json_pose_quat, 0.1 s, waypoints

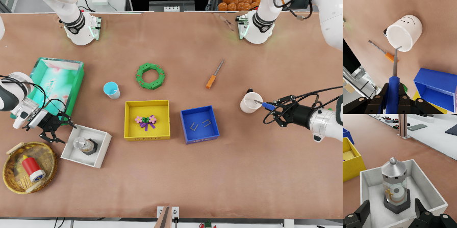R 646 -450 112, 42 71 -56, 85 -53 -2, 78. L 548 433 227, -53 -55 -65, 83 -19 -52, 20. Camera 860 33 1039, -32 -1 -95, 0 100 -1
{"right": {"position": [0.646, -0.450, 0.112], "rotation": [0.235, -0.775, -0.426, -0.403], "gripper": 0.078}, "left": {"position": [0.548, 0.433, 0.227], "rotation": [0.011, 0.650, 0.634, -0.418], "gripper": 0.020}}

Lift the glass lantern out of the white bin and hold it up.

{"right": {"position": [0.655, -0.441, 0.112], "rotation": [0.234, -0.768, -0.422, -0.422]}, "left": {"position": [0.543, 0.440, 0.232], "rotation": [0.003, 0.651, 0.637, -0.413], "gripper": 0.000}}
